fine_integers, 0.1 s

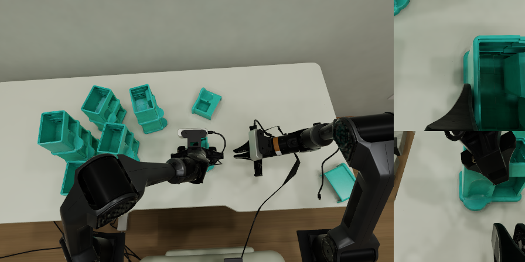R 279 -98 82, 0 86 -52, 100 0 0, 12. L 295 33 65, 50 0 -87, 0 -100 0, 69. Camera 25 8 852, 40 3 -91, -1 -100 -4
27861,-9841,8240,-16009,-15966,-9014,1187,29456,3271,6519,30325,64,8112,6871

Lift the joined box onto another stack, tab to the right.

28643,-9331,8152,-15947,-17353,-9462,5360,29608,3491,7870,30339,-26,8107,6636
